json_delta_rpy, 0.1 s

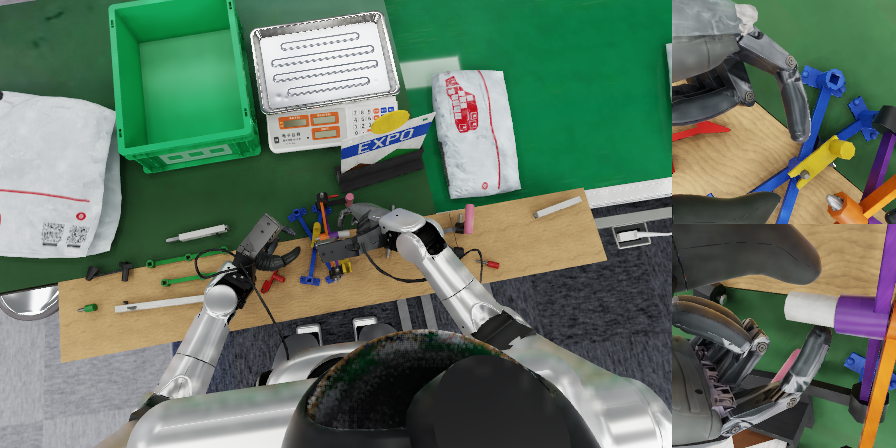R 337 -32 73, -30 26 -92, 95 17 -27, 29, tips 67 137 107, 68 145 132, 26 100 80, 23 99 84, 8 124 87. L 333 81 88, 3 -91 -41, -90 -20 38, 32, tips 41 -130 116, 23 -140 147, -11 -109 87, -17 -111 85, -26 -133 88. Camera 155 10 1008, 22 -3 -98, -13 -99 0

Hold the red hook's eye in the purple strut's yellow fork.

{"right": {"position": {"x": 1.3, "y": -1.1, "z": 5.9}, "grip": 0.32}, "left": {"grip": 0.34}}
